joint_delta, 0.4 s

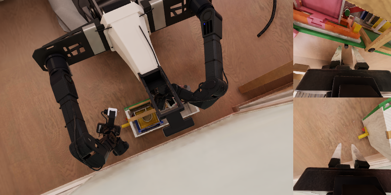R joints 17 92 -48 4 -12 -133, 206 -263 188, -32 -2 -95, 53 83 -20, 27. L joints -53 118 -60 -10 39 -55, 139 36 160, -16 -4 -99, 24 -97 0, 26. Camera 328 -115 1494, -13 6 -99, 42 91 0

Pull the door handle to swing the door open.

R504500501499500500501 L514517494489493511499
